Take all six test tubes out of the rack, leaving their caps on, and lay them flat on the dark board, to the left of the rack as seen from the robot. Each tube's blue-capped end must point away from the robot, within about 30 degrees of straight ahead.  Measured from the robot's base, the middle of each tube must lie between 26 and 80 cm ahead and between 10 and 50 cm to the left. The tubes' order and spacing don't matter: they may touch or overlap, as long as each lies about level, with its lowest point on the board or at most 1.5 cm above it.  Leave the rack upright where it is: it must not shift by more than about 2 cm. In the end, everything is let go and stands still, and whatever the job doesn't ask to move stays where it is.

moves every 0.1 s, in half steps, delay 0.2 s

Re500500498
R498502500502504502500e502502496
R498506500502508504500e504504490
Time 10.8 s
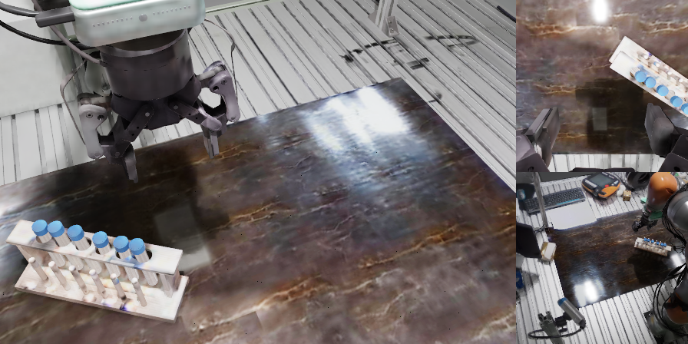C549 R477594335502600500594498535078e442472424

R498510500504512506500e509506486
R500514502506514506500e511508480
R498516498506518508500e515510477
R494520498506522510500e517512473
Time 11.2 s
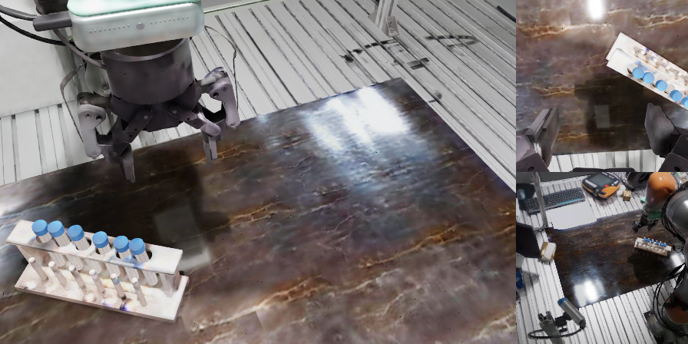C549 R477595335499600502596500528078e443472422

R494522498505524512500e519514471
R492522498505528514500e522518467
R494524498503530516500e524520465
R492526498503532518500e526522463
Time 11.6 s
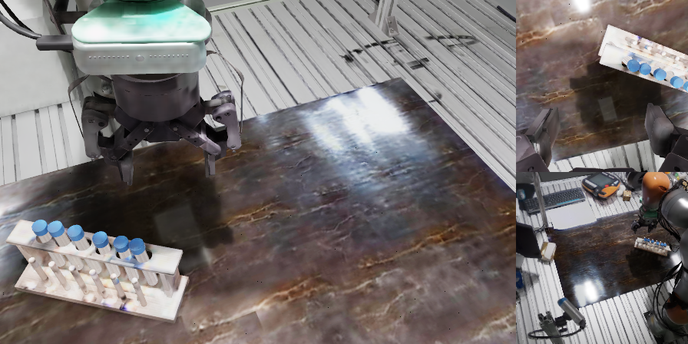C549 R476599334493600506599507510078e446475417

R494526498503532520500e530526459
R494528496501534522500e532530457
R494528496501536524500e534532458
R494528498499538524500e536534458
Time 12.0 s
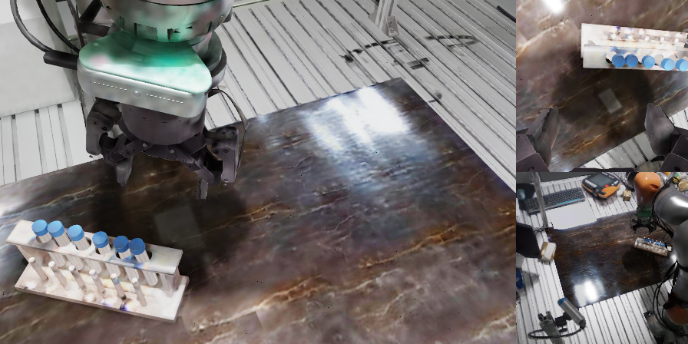C549 R473603333480597511596522481078e452480409

R496528496495538526500e536536460
R492528496493538528500e538538462
R494528494491538528500e540540462
R494526494489538530500e540542462
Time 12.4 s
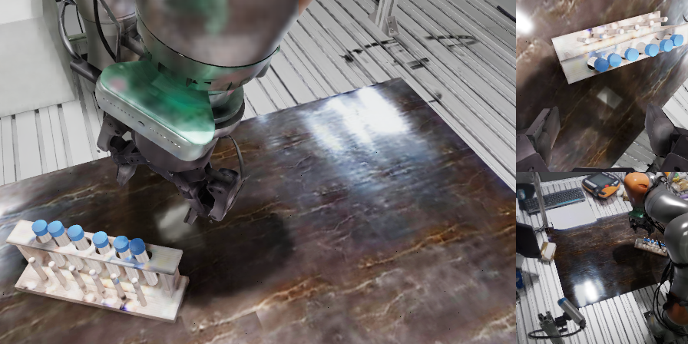C549 R471607332468593515582536456078e458485403

R492524494487536529500e540544464
R496524494485536529500e540546468
R498522494483536529500e541546470
R498522494481534529500e539548472
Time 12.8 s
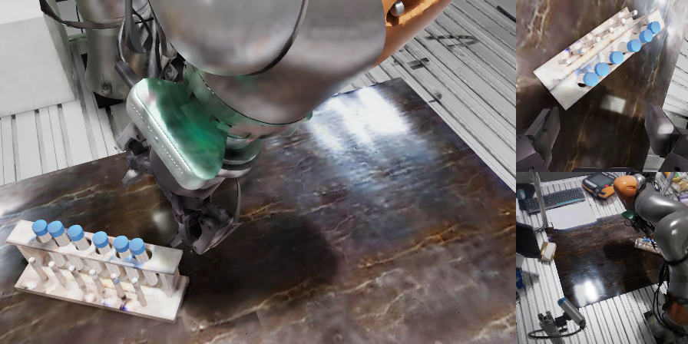C549 R469611331453587517557544431078e465493396

R496520494479532531500e539548474
R498518496479530529500e537548478
R502518496479526527500e537546480
R500516496477524527500e535544484
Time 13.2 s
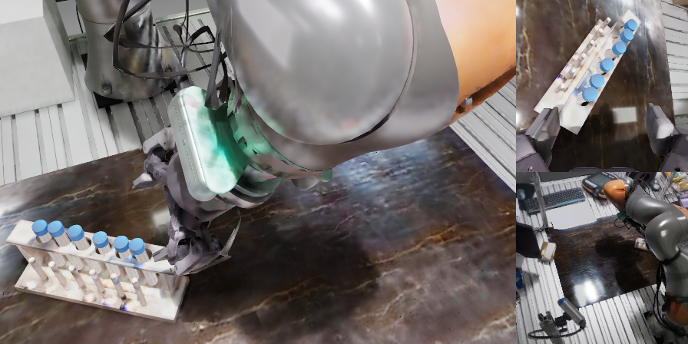C549 R468614329440578518526540412078e472502391

R502514496475524525500e533542485
R504512498477522523500e531542487
R502510498477520521500e529540487
R502512498479516521500e525538489
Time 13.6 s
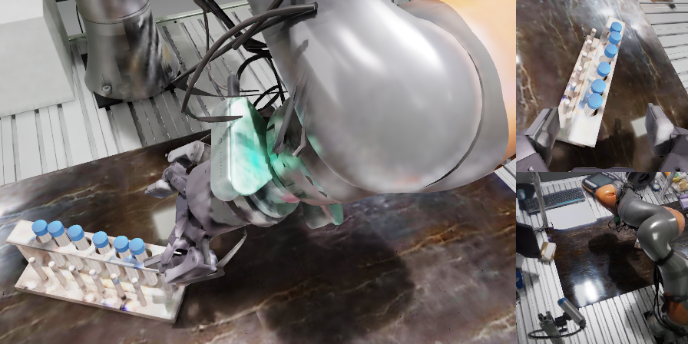C549 R468616328429568517499524403078e479511387

R502508498481514519500e522534491
R506510500483512515500e520530493
R504508500485510511500e516524497
R504506500488508509500e514520497
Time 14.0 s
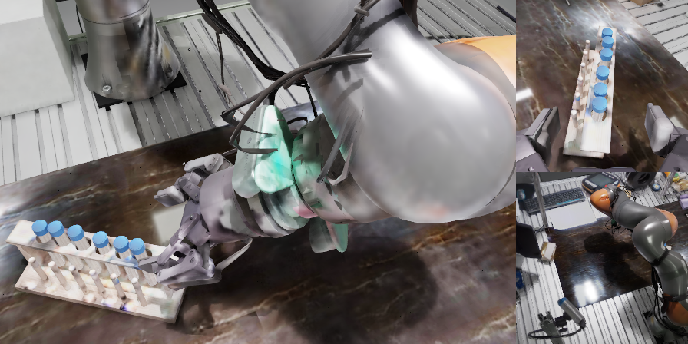C549 R468617328423562516486509401078e483516386

R502502498492506508500e510516498
R500502500496502506500e506510498
Re502504500
hold
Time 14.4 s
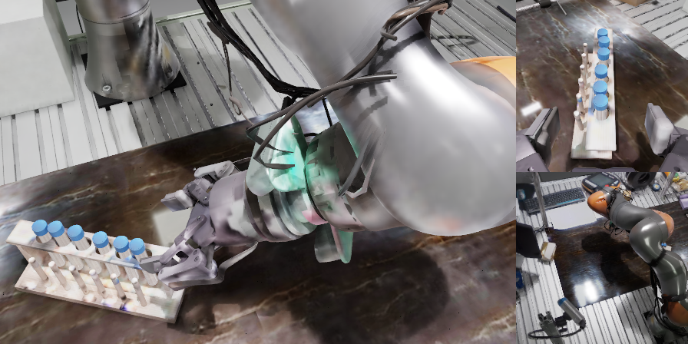C549 R468617327420558516481501402078e485520385

hold
hold
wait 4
R492508500500500500460
R484516501500502500460
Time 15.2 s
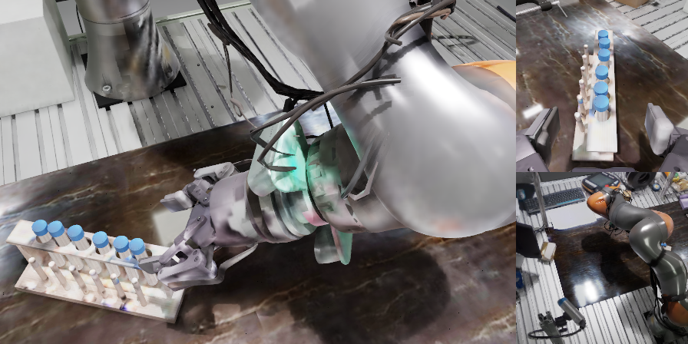C549 R468618328420558515481500402078e486520385

R480522501500502498462
R478524501500502498477
R478522503500502500491
R478522503e504500502
